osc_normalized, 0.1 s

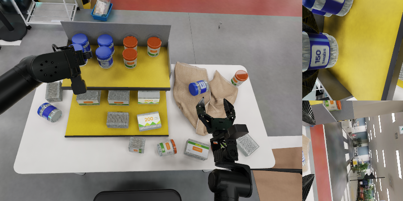R 503 -311 210, 100 0 0, 0 -99 -15, 95. L 702 276 203, 69 17 -70, -24 97 -1, 68. Camera 149 -2 866, 44 -6 -89, -2 -100 6

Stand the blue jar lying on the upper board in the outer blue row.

[0.000, 0.000, 0.000, 0.000, 0.000, 0.000, -1.00, 0.008, 0.000, -0.020, 0.000, 0.000, 0.000, 0.44]
